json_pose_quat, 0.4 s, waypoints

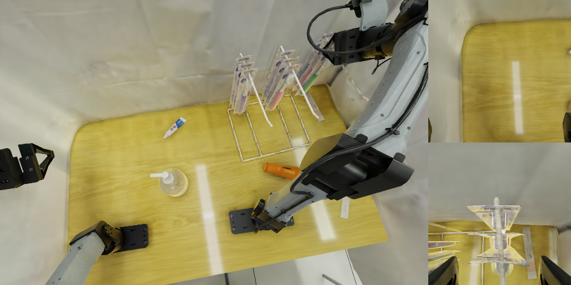R 379 -443 310, 62 8 -78, 10 -99 -2, 62. L 191 279 327, 50 3 -86, 3 -100 -2, 98. Camera 39 -88 723, 32 -4 -95, -14 -99 -1
{"right": {"position": [0.379, -0.443, 0.310], "rotation": [0.027, -0.943, -0.045, -0.328], "gripper": 0.062}, "left": {"position": [0.191, 0.279, 0.327], "rotation": [0.012, -0.965, -0.010, -0.260], "gripper": 0.098}}

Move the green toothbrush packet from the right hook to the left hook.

{"right": {"position": [0.385, -0.443, 0.315], "rotation": [0.020, -0.941, -0.038, -0.336], "gripper": 0.061}}
